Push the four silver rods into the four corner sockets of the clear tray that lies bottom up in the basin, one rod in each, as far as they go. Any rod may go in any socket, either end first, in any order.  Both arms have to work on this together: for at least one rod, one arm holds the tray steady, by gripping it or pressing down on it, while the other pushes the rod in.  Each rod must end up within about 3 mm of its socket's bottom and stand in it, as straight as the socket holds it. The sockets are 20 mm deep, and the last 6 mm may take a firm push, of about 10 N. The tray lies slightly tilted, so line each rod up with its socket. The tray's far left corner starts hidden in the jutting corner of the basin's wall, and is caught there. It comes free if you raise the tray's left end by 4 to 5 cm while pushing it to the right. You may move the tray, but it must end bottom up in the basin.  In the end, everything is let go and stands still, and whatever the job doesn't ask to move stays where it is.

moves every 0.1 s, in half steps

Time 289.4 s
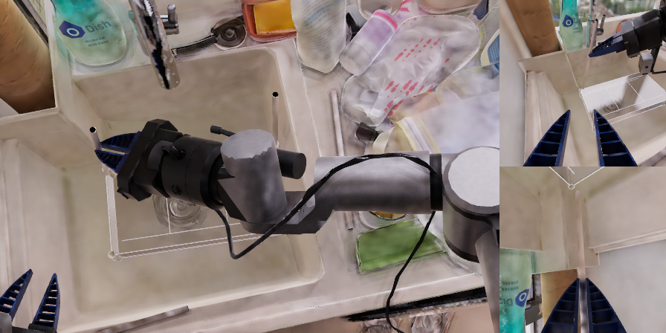C574 R440705320420551531459491409008e560647286 L427696271515542590599499484031e412638149

R489506507512496499493
R491508507510496499493
R492508505510496499493
R494508503508498499493
R496504502
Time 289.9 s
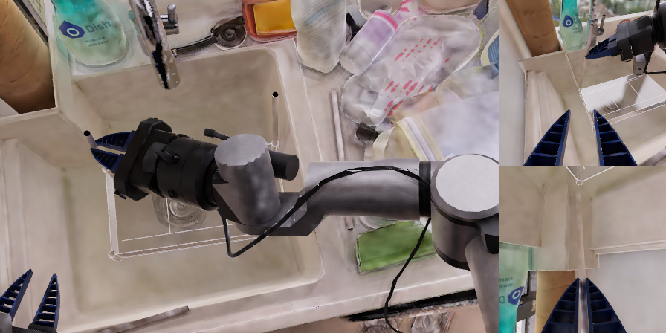C574 R438707321419549533462500408008e558650284 L427696271515542590599499484031e412638149

Re502512496
Re504510496
hold
hold
hold
R502504500
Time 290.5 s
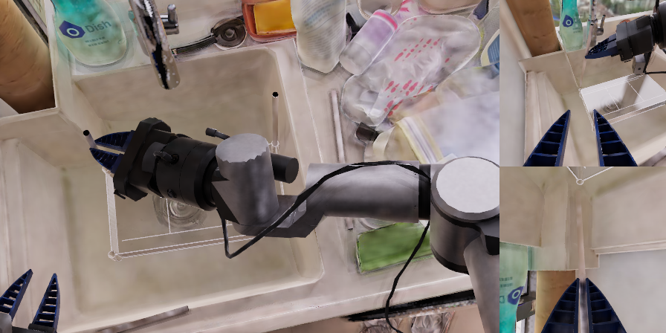C574 R438707322420549533462500408008e558652284 L427696271515542590599499484031e412638149

R502510498
R502514496
R500514496
R500512496
R500508498
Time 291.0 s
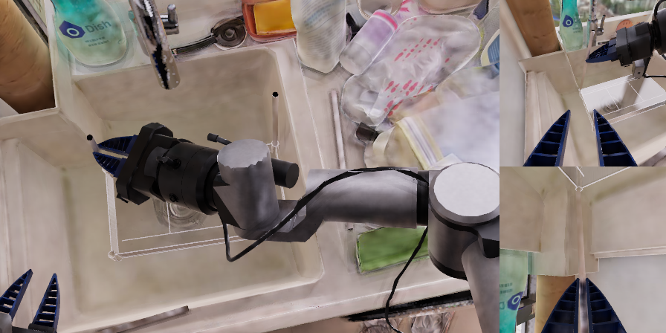C574 R438710321420549533462500408008e558654283 L427696271515542590599499484031e412638149

R500506498e503518492
R500506500e503518490
R500510500
R500508500
R498508500
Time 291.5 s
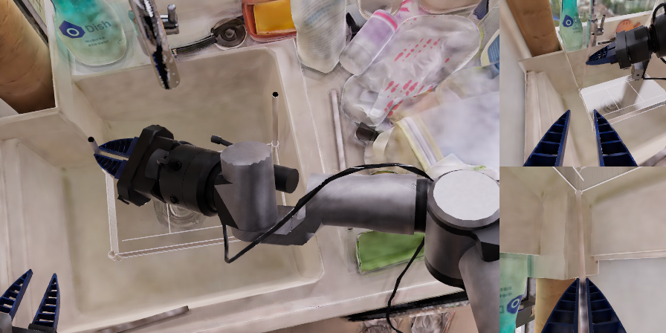C574 R438712321420549533462500408008e558657281 L427696271515542590599499484031e412638149

R498510500
R500508500
hold
hold
hold
R496500502500498496493
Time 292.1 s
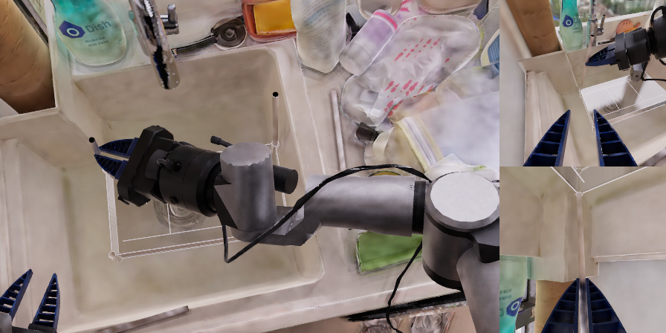C574 R438713321420550533462499408008e557657281 L427696271515542590599499484031e412638149

R492500503499498494493
R485498509497500490493
R481498508495500488493
R485498507499498490493
R487498507501498492493
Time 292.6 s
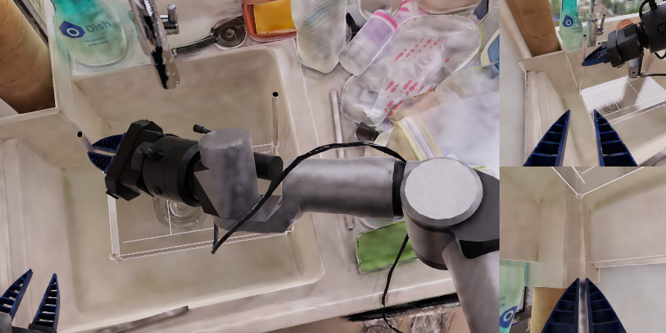C574 R435713322424557531462499408008e549647283 L427696271515542590599499484031e412638149

R485500509497500490493
R485500507499500490493
R485498509501498490493
R483502509497498490493
R487496513501498492493
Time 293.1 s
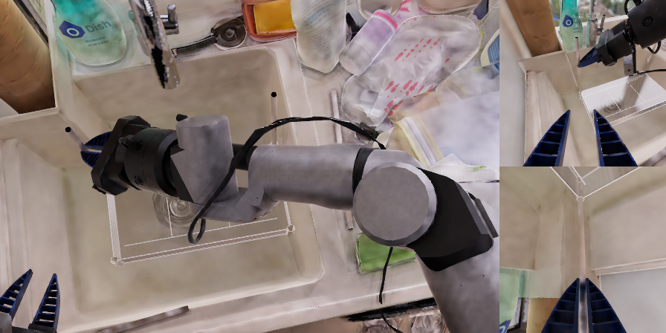C574 R431715323429565527461497408008e539638282 L427696271515542590599499484031e412638149

R491496513505498492493
R493504509501500494493
R498508504501498494493e502524496
R504512500e518538504
R506510499494506501493
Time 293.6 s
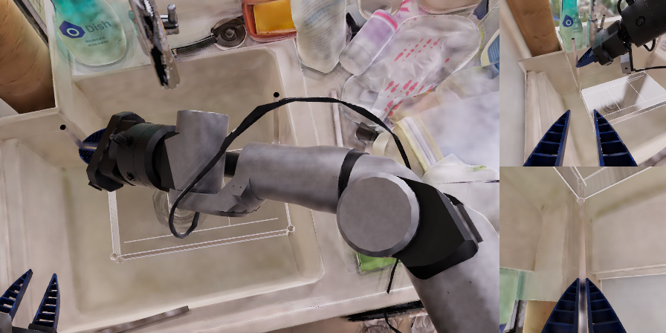C574 R430716325432568527462499408008e535638281 L427696271515542590599499484031e412638149

R506512497
R507518493498498496493
R509524491e506522499
R511524493e508524499
R515528491494502495492
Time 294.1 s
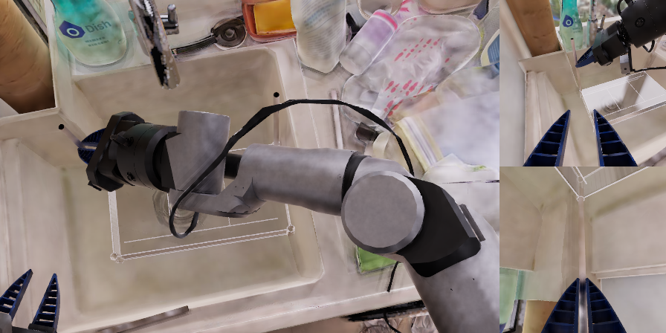C574 R430716325431567527463499407008e536640281 L427696271515542590599499484031e412638149

R517532489495502493493
R500500500500500500493
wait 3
R502502498500500500527
R502502498500500500527
R500502500498500500519
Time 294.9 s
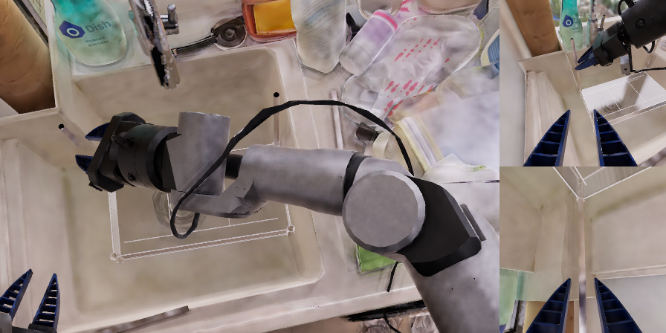C574 R430717324431567527463499407032e536640281 L427696271515542590599499484031e412638149

hold
hold
hold
hold
R511498493492508499500
R521496486484516501500
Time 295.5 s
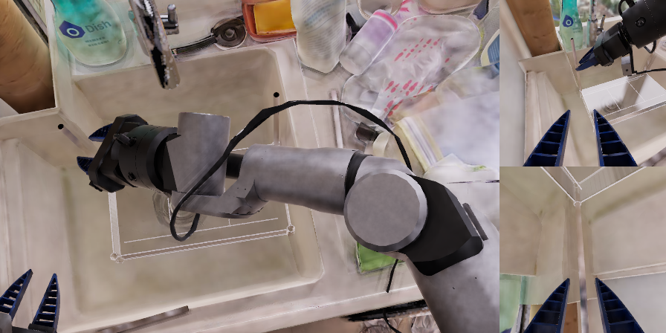C574 R432717324432568527458494410034e537640281 L427696271515542590599499484031e412638149

R522498482480518500500
R518504481476522502500
R514506479474524504500
R514508477472524502500
R514506475472524502500
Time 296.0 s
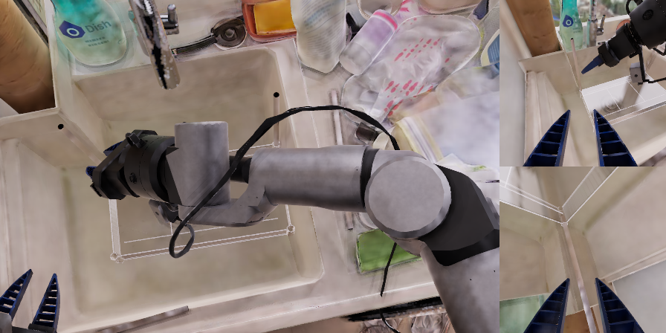C574 R437719319437574525439473425034e541639283 L427696271515542590599499484031e412638149

R512506475472524503500e518516504
R512506473472522503500e520518504
R512504473471524505500
R514502473471524505500
R515504469472522503500
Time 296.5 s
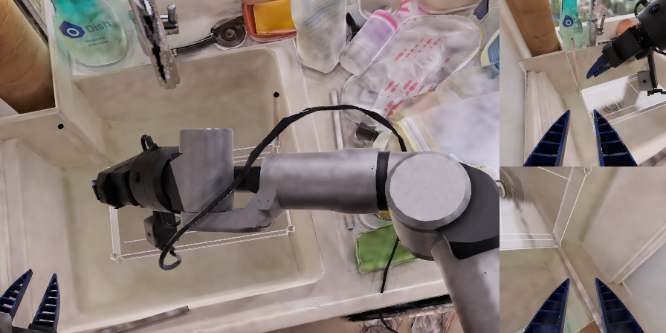C574 R440720312440578518426454451034e545642284 L427696271515542590599499484031e412638149

R515502469472522503500
R513500467472522503500
R515500469472524503495
R515498467471522505495
R515496465471522505500
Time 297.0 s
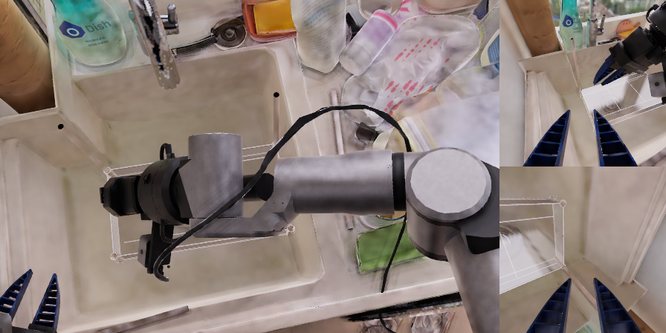C574 R444720304440579510420442482030e550644285 L427696271515542590599499484031e412638149

R517496465471522505500
R515496463471520505500
R517496463472522503500
R515494461472522503495
R515494461471520505495
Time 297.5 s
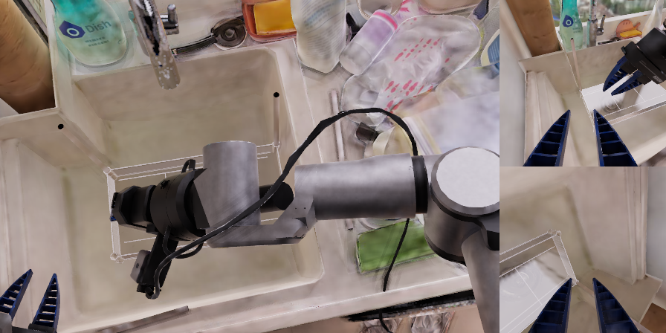C574 R448719294438578502423438516026e557647285 L427696271515542590599499484031e412638149

R517494461469520505500
R517494461469522505500
R517492461469522505500e533528493
R518492459469520505500e533530491
R516492459469520505495
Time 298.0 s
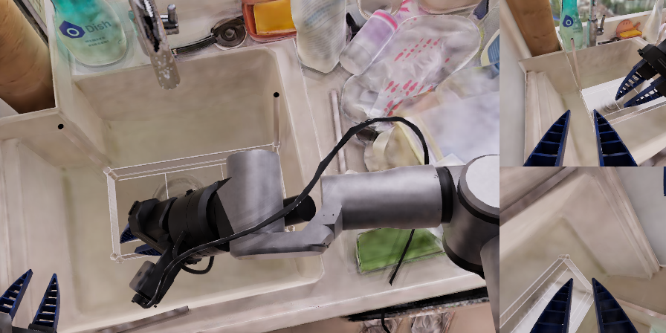C574 R453717284434575493432444548024e565652284 L427696271515542590599499484031e412638149

R518492459469520505495
R518492457469520505500
R518492457469520505500
R518490457469518505500
R518492459470518503500
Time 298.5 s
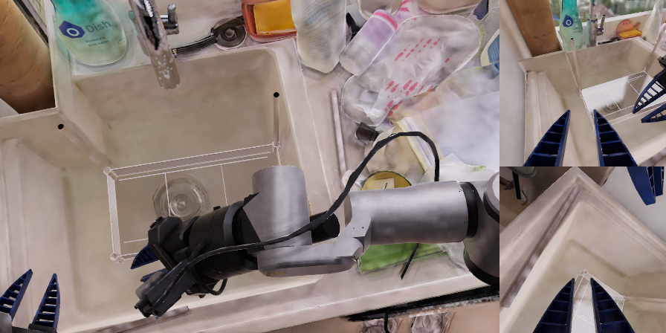C574 R457716273429569485446460574020e573658281 L427696271515542590599499484031e412638149

R518492459470520503500
R518494459469520505500
R518496459467518505500
R518498459468518503500
R510498477482510502500e518524478
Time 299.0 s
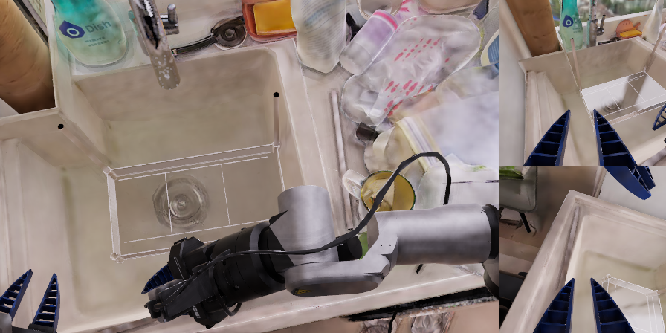C574 R461715264424562479460481590020e581664276 L427696271515542590599499484031e412638149

R508500479486508503500e516524477
R508500475480512502500
R510502475480512502500
R505500486488508501500
R503506490494504501500
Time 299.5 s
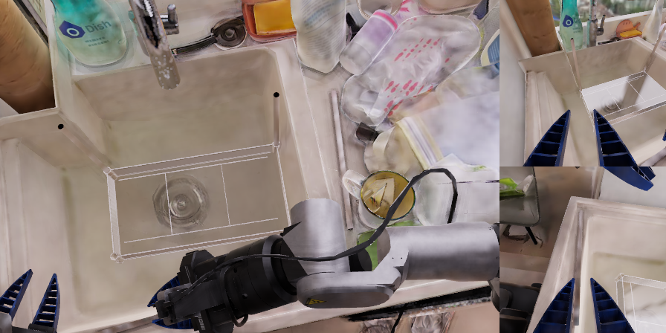C574 R463715259422558478468494595020e584668271 L427696271515542590599499484031e412638149

R503508492494502501500
R505512490492504501500
R505512494494504499500
R505514492494504499500
R503512494492504499500
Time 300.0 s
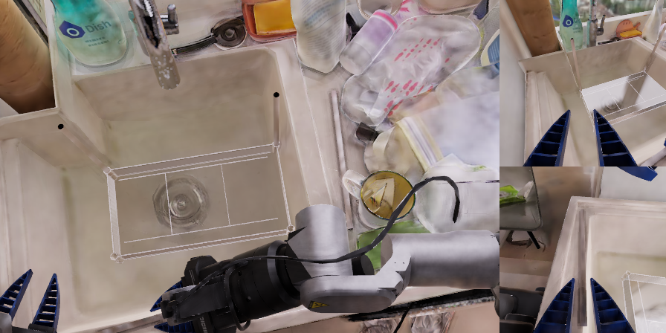C574 R464718257421556477471499596020e586670269 L427696271515542590599499484031e412638149

R503508494
hold
hold
hold
R500504502
R500510504502500502500
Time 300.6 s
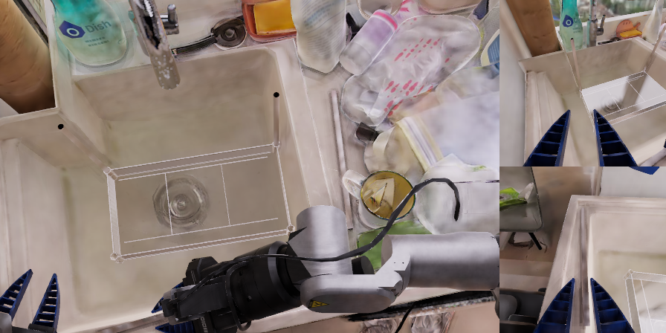C574 R464719257420556476472500596020e586671269 L427696271515542590599499484031e412638149

R501514506
R502514504
R502512502
R500514500
R500512500
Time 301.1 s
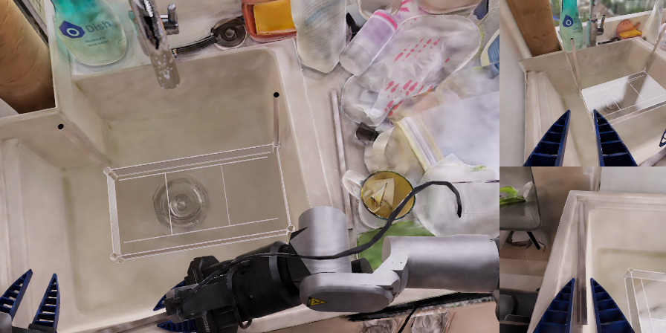C574 R464722258420555477472500596020e586671268 L427696271515542590599499484031e412638149

R500508500
R500508500
R500510500
R500510502
R500510502
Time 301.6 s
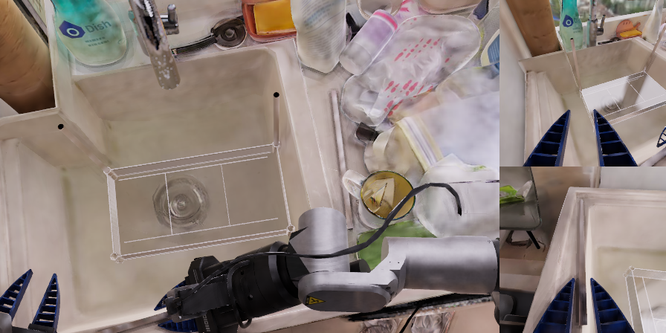C574 R464724258420555477472500596020e586672267 L427696271515542590599499484031e412638149

R500510500
R502508500500502498480
R504508500500500498480
R506508499500500498492
R506508501500500498492
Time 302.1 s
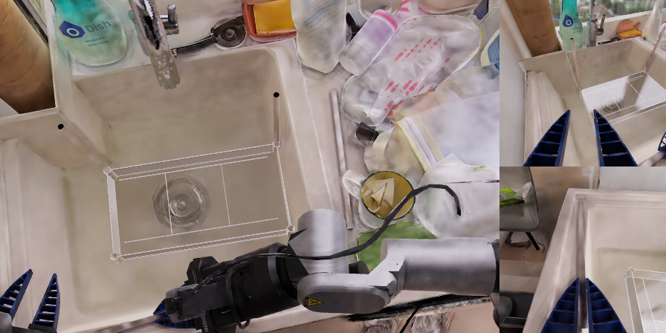C574 R463724258419555477472500596009e585672267 L427696271515542590599499484031e412638149

R506508501500500498492
R506508501
R506508503
R506508503
R506508501
R506508501
R506508503
R506508503
R506508501
R506508501
R503486508506498499492
R503464516512496501492
R497446532526494504492
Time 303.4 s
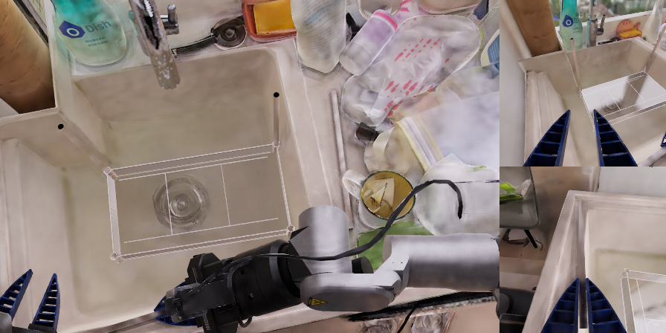C574 R464720260420556479471493595009e586670269 L427696271515542590599499484031e412638149

R494444542536490507492
R492448541536488507492
R494456542536490505492
R492462539538488503492
R493466537538488501492
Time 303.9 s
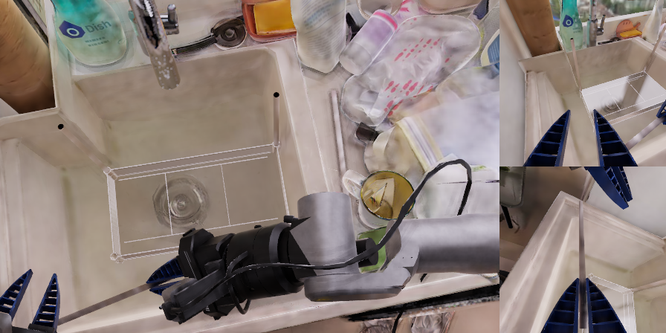C574 R462709270419558490463462585009e586664274 L427696271515542590599499484031e412638149

R493468536536488499492
R493470532536486499492
R491470531536486499492e489484515
R491474529534486497492e487484515
R490474527534486497492
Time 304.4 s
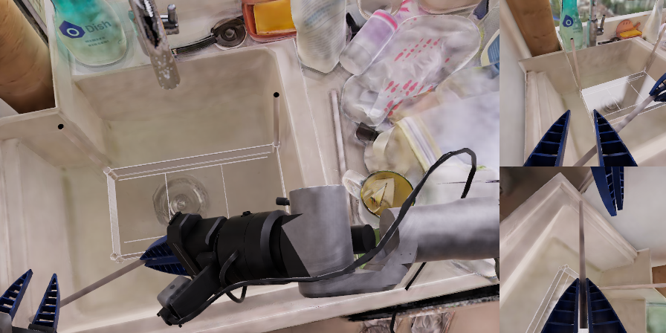C574 R461703279421561500452439563009e583659278 L427696271515542590599499484031e412638149

R490474525535484495492
R490478519533484493492
R490478519535484493492
R491482515535482493492
R489482513533480491492
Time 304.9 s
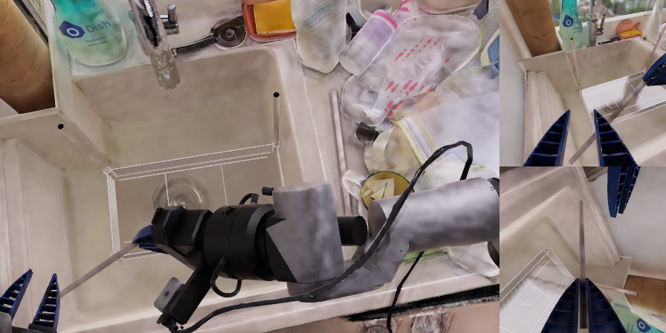C574 R459699284424565507440427534009e578652283 L427696271515542590599499484031e412638149

R489484513531480491492
R489484515531482491492
R491488513533482491492
R489486509533480491492e477480510
R492488505529480489492
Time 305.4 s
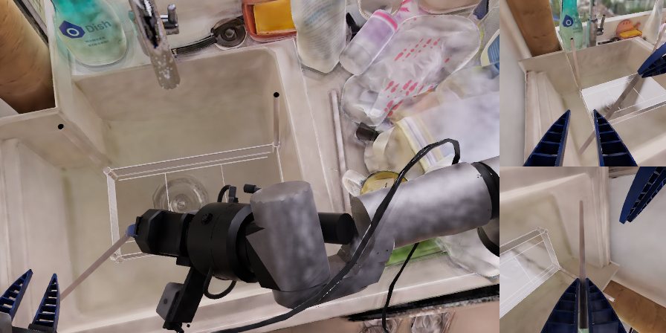C574 R457696287429569513431428501009e573645286 L427696271515542590599499484031e412638149

R490488505529480491492
R489490507531478491492
R490492505529478489492
R490492503529478489492
R490492501529478489492
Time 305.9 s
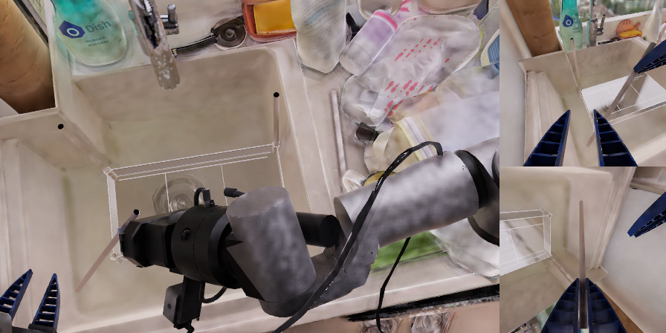C574 R454694287432571518427439468009e567638288 L427696271515542590599499484031e412638149

R490494501529478491492
R490492501527476490492
R490496497527476490492
R488494499527476490492e482484500
R491498493527474490492
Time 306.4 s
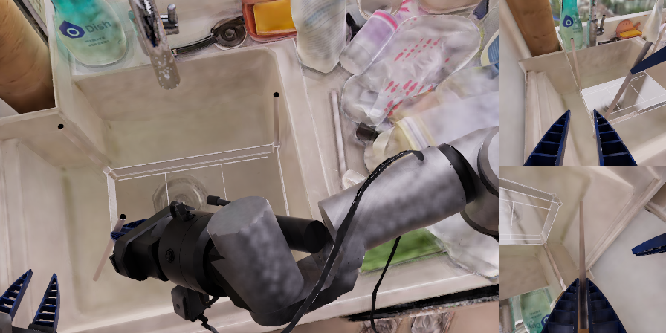C574 R452693286434573521433457439009e562633289 L427696271515542590599499484031e412638149

R490496497527476492492
R491500493525474490492
R489500491525472490492
R489500493525474492492
R491500493525474492492
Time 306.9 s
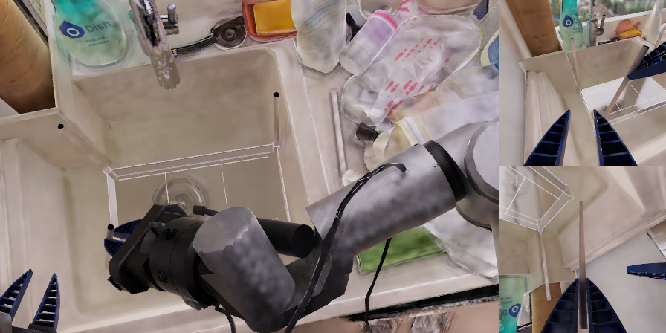C574 R449694284435573522449479417009e558628289 L427696271515542590599499484031e412638149

R491504491525472492492
R491504493523474494492
R494502495514484497492
R496504498510490499492
R495508493512486497492
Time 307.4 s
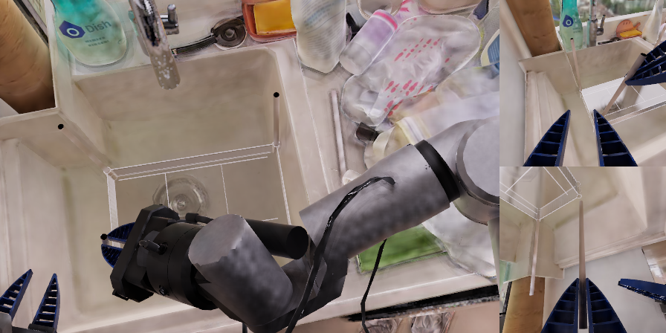C574 R448695282434572521464494407009e556626289 L427696271515542590599499484031e412638149

R495510492512486497492
R496506498510488497492
R498504500504494498492
Re502506500
hold
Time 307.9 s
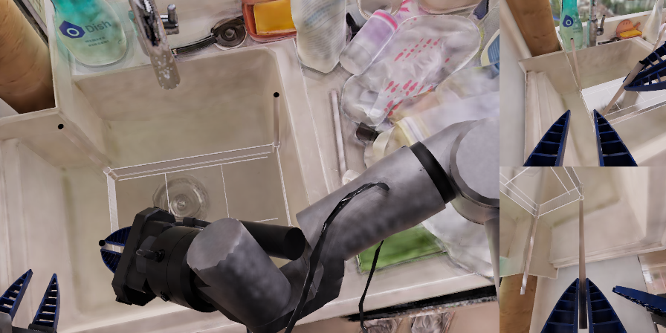C574 R447697282434572521470500405009e555626289 L427696271515542590599499484031e412638149

hold
hold
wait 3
R500506498
R500510498
R502514498
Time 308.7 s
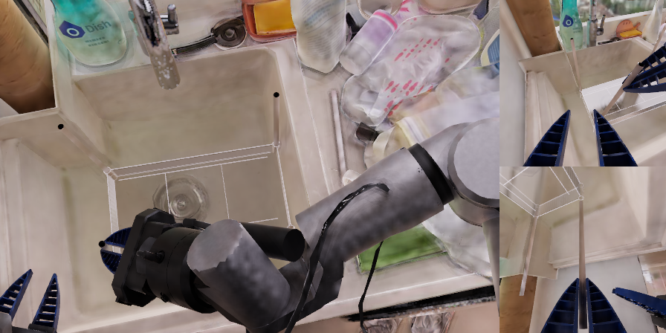C574 R447698281434572521470500405009e555627289 L427696271515542590599499484031e412638149

R502516498
R500514498
R500508500
hold
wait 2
R500504498
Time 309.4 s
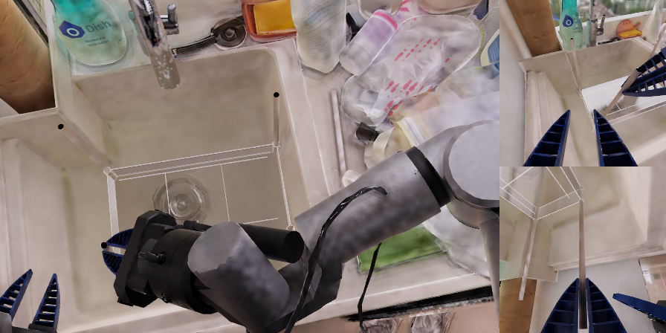C574 R447700281434572521470500405009e555629289 L427696271515542590599499484031e412638149

R502508498
R502510498
R502510500
R500510500
R498510500
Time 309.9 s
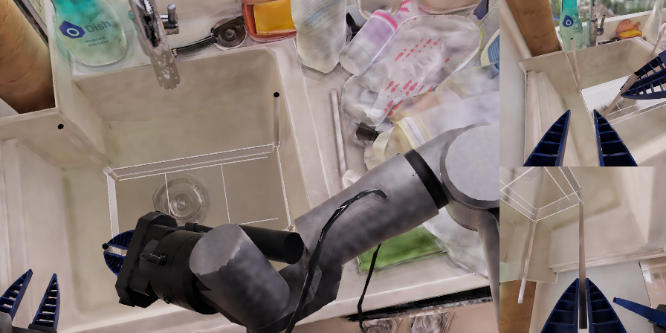C574 R447702281434572521470500405009e555630288 L427696271515542590599499484031e412638149

R500508500
hold
hold
hold
hold
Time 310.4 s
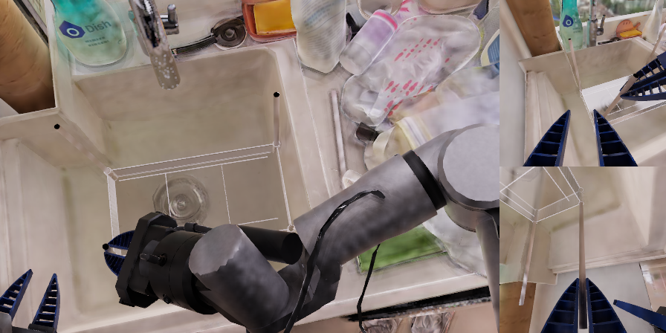C574 R447703281434572521470500405009e554631288 L427696271515542590599499484031e412638149

hold
R494500501500500496492
R488500503499500492492
R481498506499500490492
R481498506497500490492
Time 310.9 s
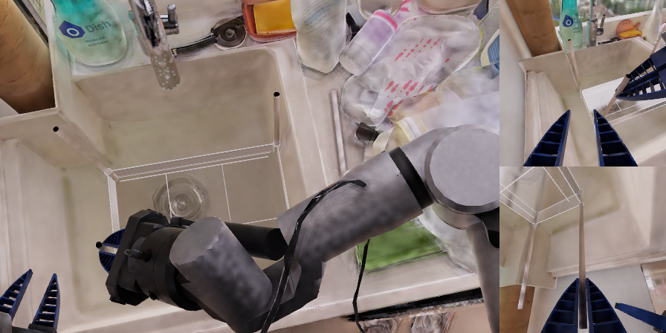C574 R445703282438576519470500405009e550627288 L427696271515542590599499484031e412638149

R481498506499500492492
R481498506499500492492
R481500506499498490492
R479500506499498490492
R485496507
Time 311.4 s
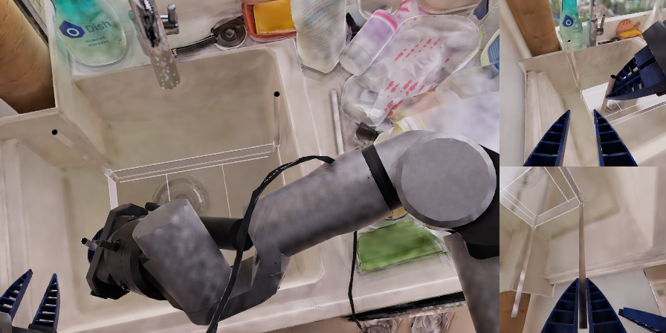C574 R441704283445582517470500404009e542623285 L427696271515542590599499484031e412638149

R487496507500500496492
R484502505499500492492
R479502506499500490492
R483502507499500494492
R485502507498500496492
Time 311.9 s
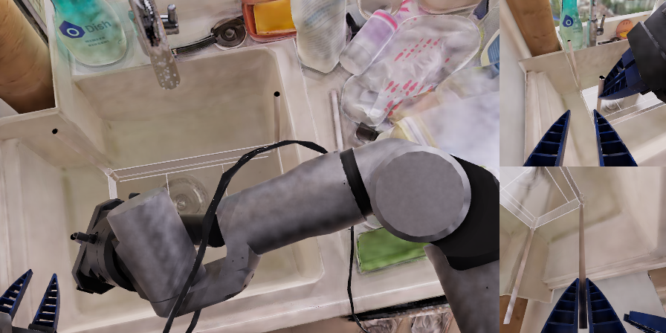C574 R437705284451586515471500404009e537622283 L427696271515542590599499484031e412638149

R494506501498500496492
R502508498
R506510497500500498492
R506514497
R508518497498500496492
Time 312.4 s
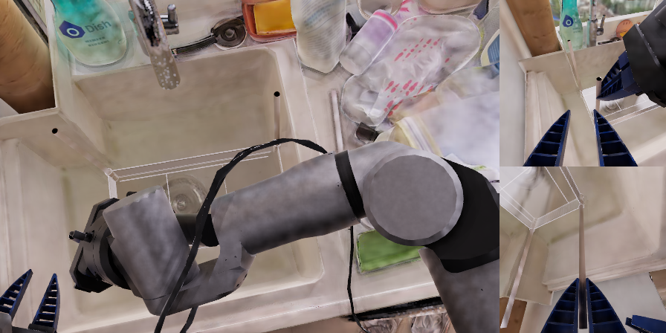C574 R437706284451586515471500404009e535623282 L427696271515542590599499484031e412638149

R512522495499500494492
R517526493499502494492
R500500500500500500492
hold
hold
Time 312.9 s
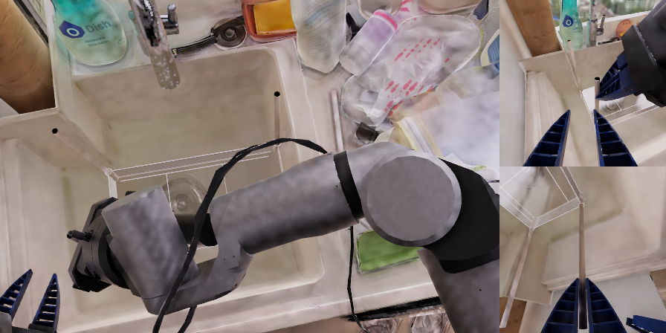C574 R436706285451586515471500404009e535623282 L427696271515542590599499484031e412638149

hold
hold
R502502500500502500526
R500502500500502500526
R498500498500500500518
hold
